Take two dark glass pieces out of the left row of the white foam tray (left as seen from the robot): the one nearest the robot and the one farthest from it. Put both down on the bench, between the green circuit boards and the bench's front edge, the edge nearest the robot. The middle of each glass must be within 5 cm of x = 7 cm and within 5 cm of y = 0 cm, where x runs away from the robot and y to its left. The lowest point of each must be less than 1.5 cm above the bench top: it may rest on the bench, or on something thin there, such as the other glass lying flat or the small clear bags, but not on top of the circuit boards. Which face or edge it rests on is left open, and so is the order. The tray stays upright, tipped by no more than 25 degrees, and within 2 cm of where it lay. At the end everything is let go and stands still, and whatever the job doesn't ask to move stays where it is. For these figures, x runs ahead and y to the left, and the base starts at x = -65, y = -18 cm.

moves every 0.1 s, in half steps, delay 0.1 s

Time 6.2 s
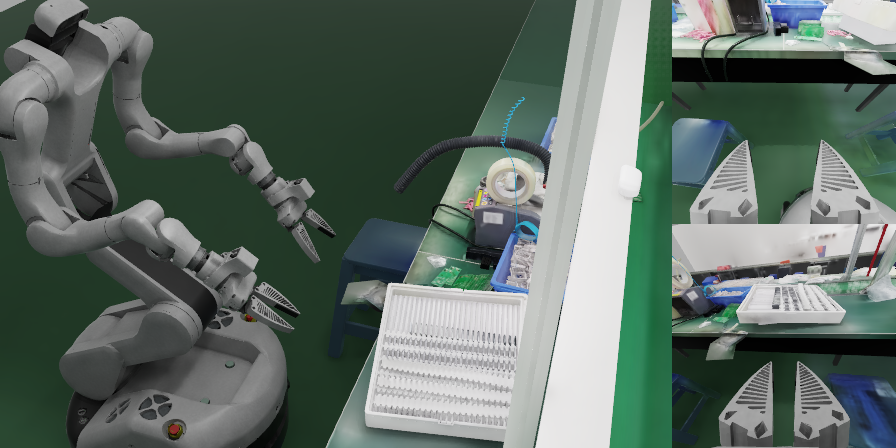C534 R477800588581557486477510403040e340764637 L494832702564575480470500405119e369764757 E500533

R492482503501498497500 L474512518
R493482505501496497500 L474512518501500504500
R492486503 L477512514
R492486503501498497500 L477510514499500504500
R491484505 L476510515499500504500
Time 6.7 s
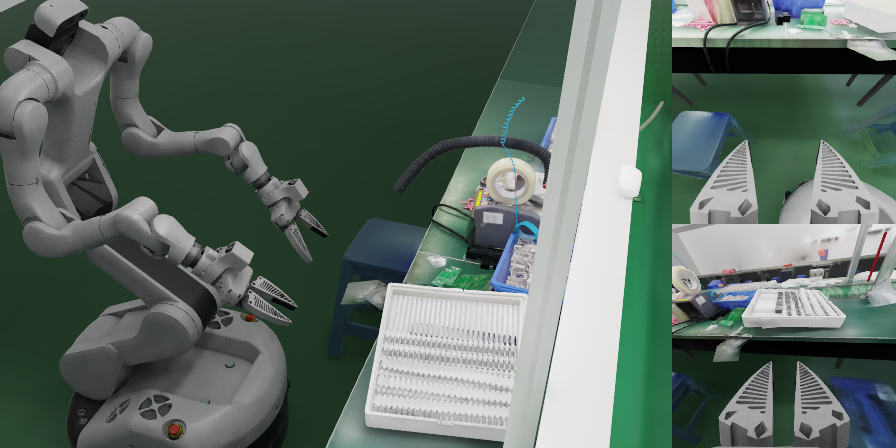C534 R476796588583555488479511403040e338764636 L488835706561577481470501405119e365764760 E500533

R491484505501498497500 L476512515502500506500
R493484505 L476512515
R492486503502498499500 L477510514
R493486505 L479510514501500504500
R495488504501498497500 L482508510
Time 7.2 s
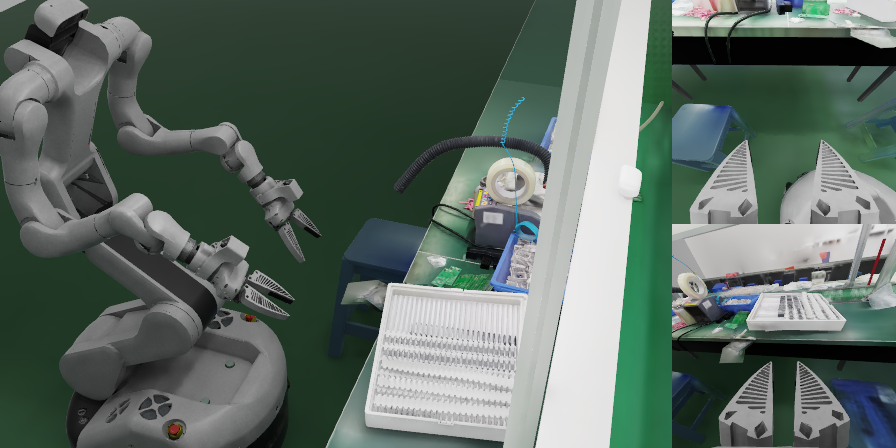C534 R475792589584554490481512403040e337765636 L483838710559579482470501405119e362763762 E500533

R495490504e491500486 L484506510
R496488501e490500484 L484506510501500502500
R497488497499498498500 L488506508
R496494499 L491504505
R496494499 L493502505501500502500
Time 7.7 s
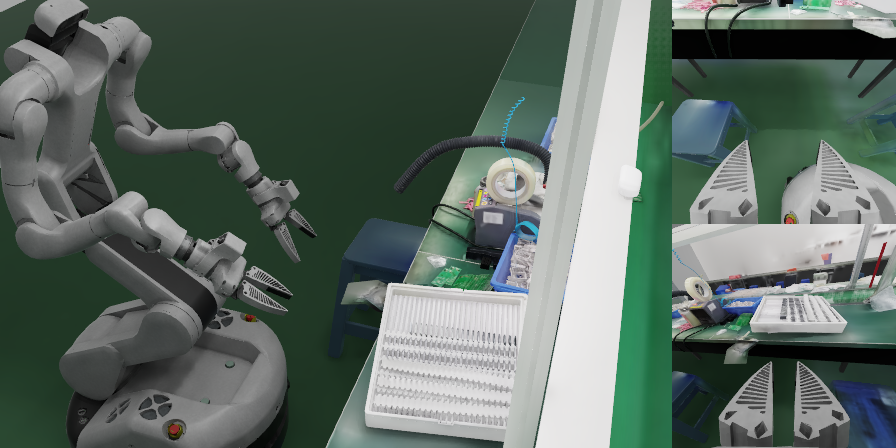C534 R474790590585553492482512402040e335765634 L480839712558580483470502405119e360763763 E500533

R498492501 L493502505
R498494501 L492504507
R497494503 L492504507
R497492503 L491502505501500502500
R499492503502498499500 L491502505
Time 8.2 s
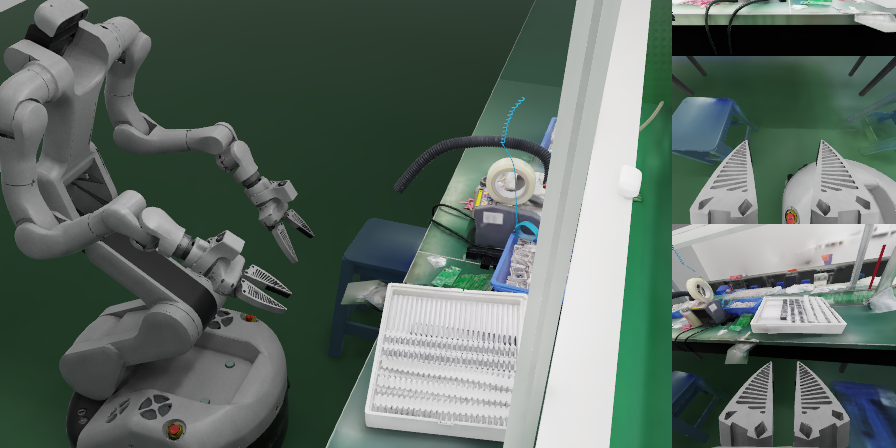C534 R473788590585552492483512402040e335765633 L478841713557581484470502405119e359763764 E500533

R498492501 L491502505
R498492501 L492502507
R499490503 L494502506501500502500
R499490503501498497500 L493502505
R498490501e492500490 L493502505
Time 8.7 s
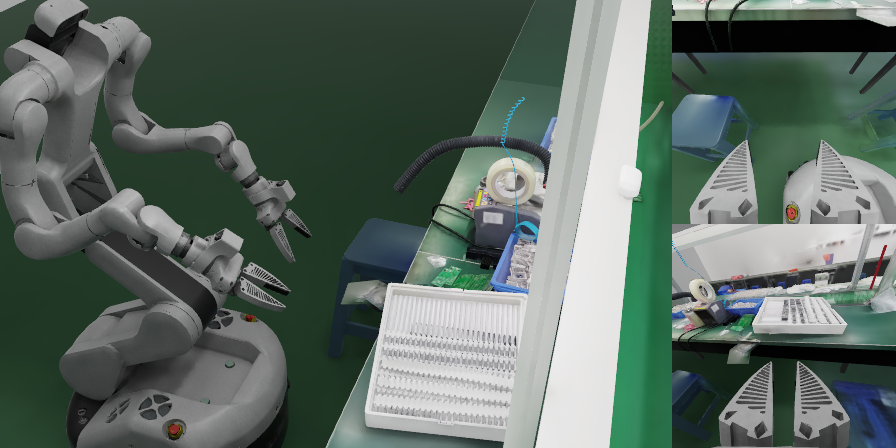C534 R473787591585552493484513402040e335765633 L476841714556582484470502405119e358762764 E500533

R498490501 L493502505
R499492496 L493502505
hold
hold
hold
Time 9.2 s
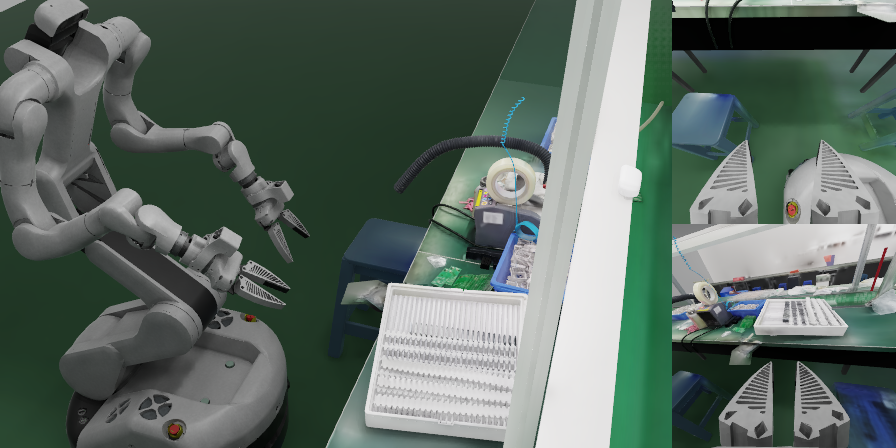C534 R473786591585552494485514402040e335765632 L474842715555582485470502405119e357762765 E500533

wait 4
B505501500
B510502500
B515503500
B519504500
B521505500
B522505500
B522506500
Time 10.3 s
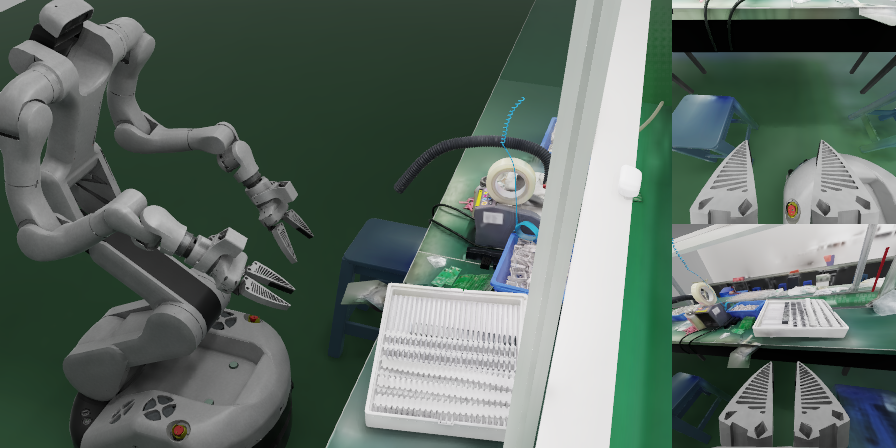C534 R476785590585552494484514402040e338765631 L478842714555582484470502405119e360762764 E500533

B522506500
B522506500
B522506500
B522506500
B522506500
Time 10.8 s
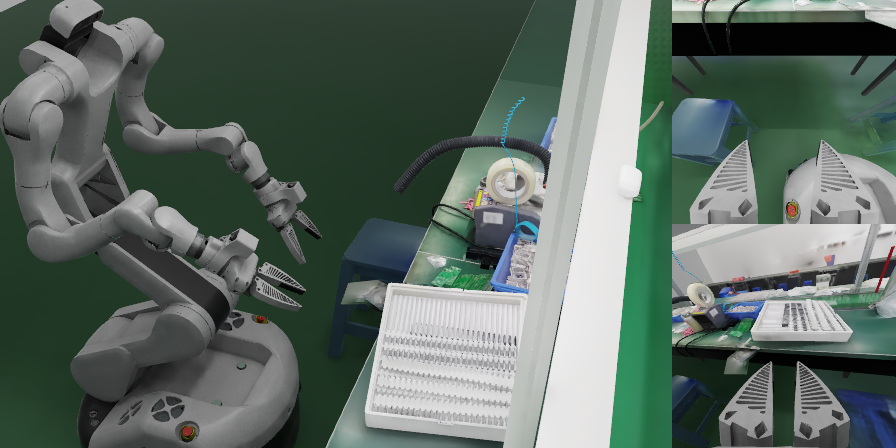C534 R482785589585552494484514402040e344765630 L484842713555582484470502405119e366762763 E500533

B522506500
B522506500
B521506500
B521506500
B521506500
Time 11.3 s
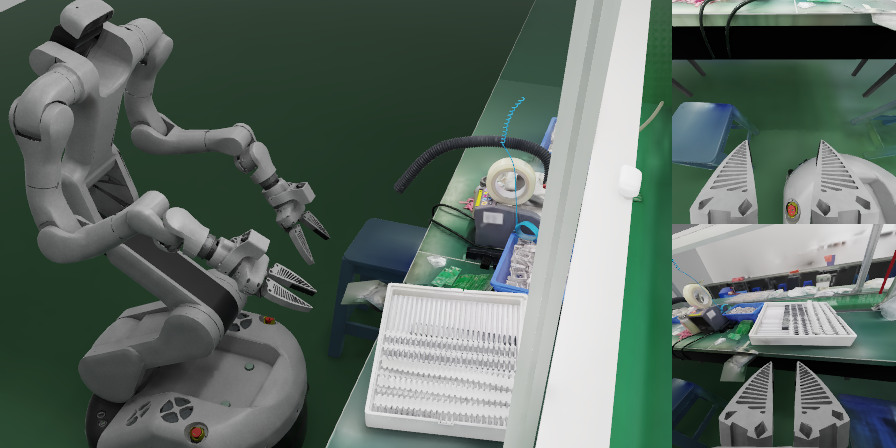C534 R489785588585552494484514402040e350765629 L490842712555582484470502405119e372762762 E500533

B522506499
B522506500
B522506500
B522506500
B522506500
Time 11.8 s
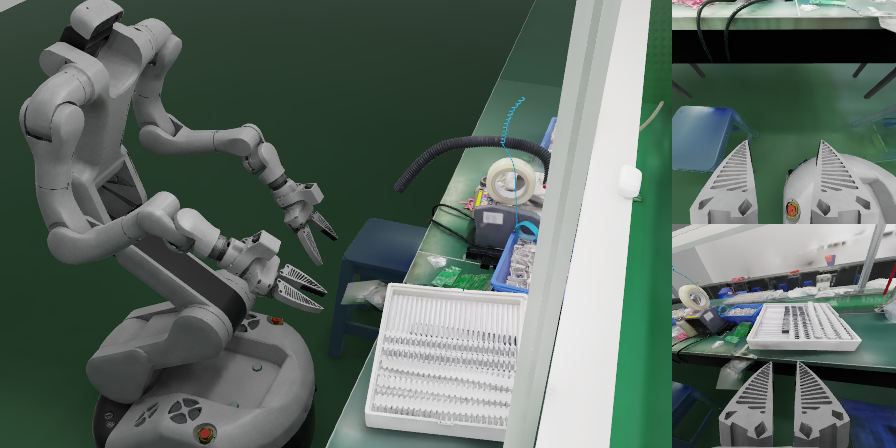C534 R495785587585552494484514402040e356765628 L496842712555582484470502405119e378762761 E500533

B522506500
B522506500
B522506500
B522506500
B522506500
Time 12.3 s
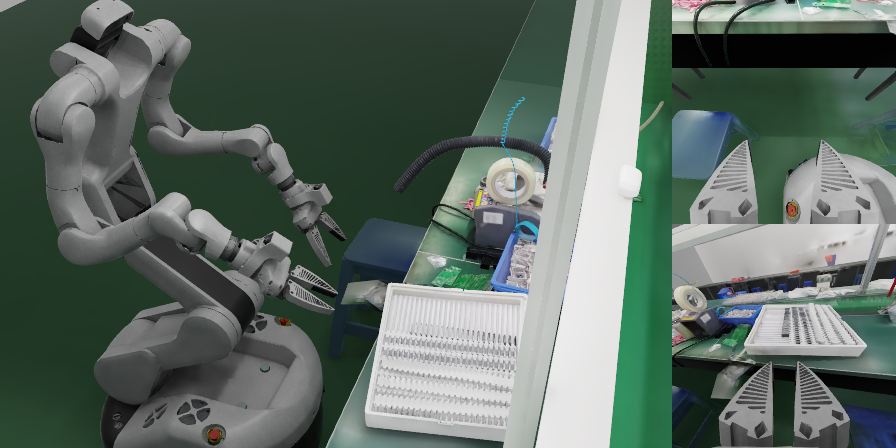C534 R501785586585552494484514402040e363765627 L503842711555582484470502405119e385762761 E500533

B522506500
B522506500
B522506500
B522506500
B522507500
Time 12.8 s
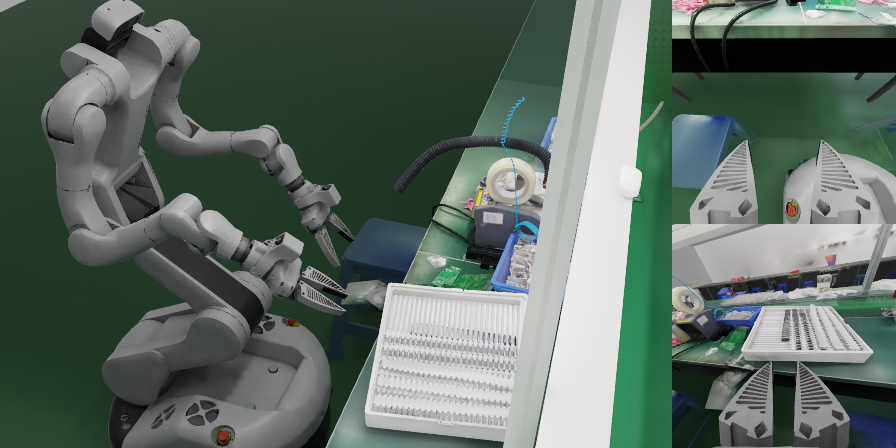C534 R507785585585552494484514402040e369765626 L509842710555582484470502405119e391762760 E500533

B522507500
B522507500
B522506500
B522506500
B522506500
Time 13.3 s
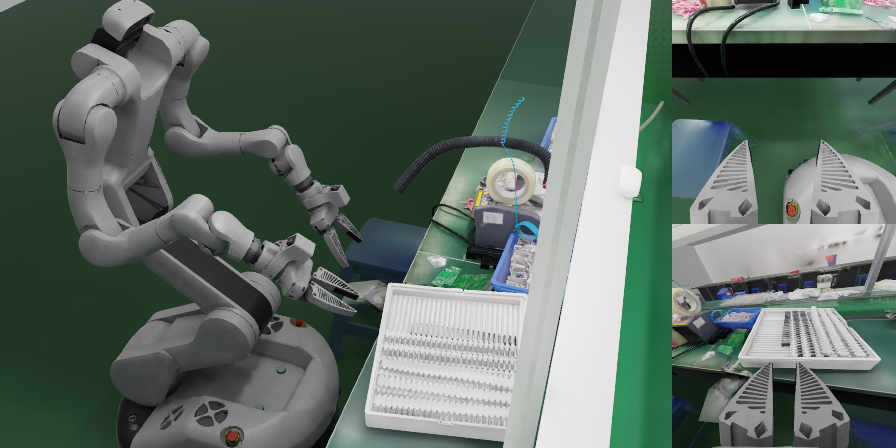C534 R513785585585552494484514402040e375765625 L515842709555582484470502405119e397762759 E500533

B522506500
B522506500
B522506500
B521506500
B521506500
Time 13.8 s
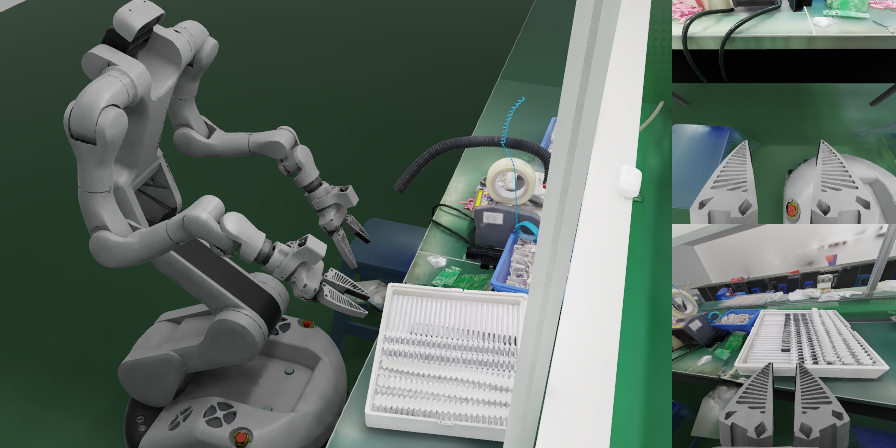C534 R519785584585552494484514402040e381765625 L521842708555582484470502405119e403762758 E500533

B521506500
B522506499
B522506500
B522506500
B522506500
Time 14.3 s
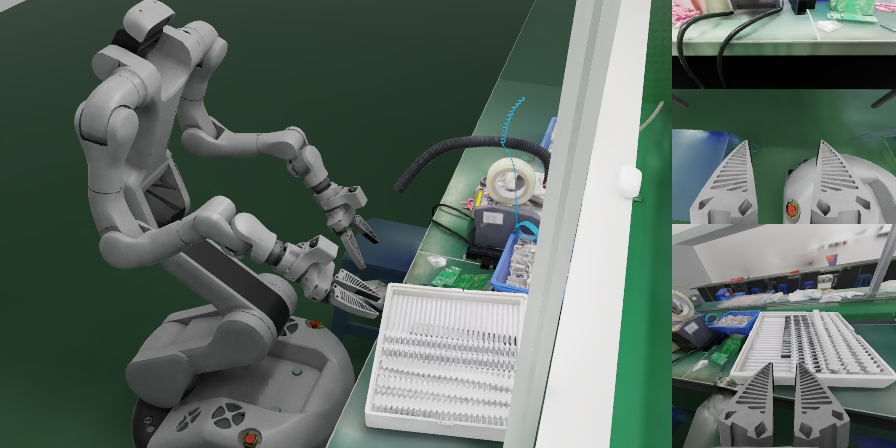C534 R526785583585552494484514402040e387765624 L527842707555582484470502405119e409762757 E500533

B522506500
B522506500
B522506500
B522506500
B517505500
